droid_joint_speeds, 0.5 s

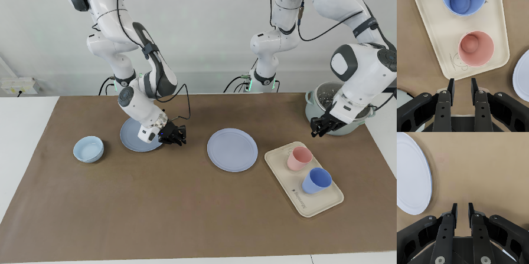R joints 13 11 13 -124 40 140 -8, 503 -71 63, -3 49 -87, 8 -87 -49, 20. L joints 8 1 -5 -111 -6 111 4, 558 451 193, -1 -9 -100, 7 -99 9, 27. Camera 1024 -25 892, -57 3 -82, 3 100 1

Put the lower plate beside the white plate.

[-0.14, -0.21, -0.11, -0.23, 0.05, -0.15, -0.24, 0.77, 0.00, -0.15, 0.02, -0.07, -0.01, -0.08, 0.01, 0.68]
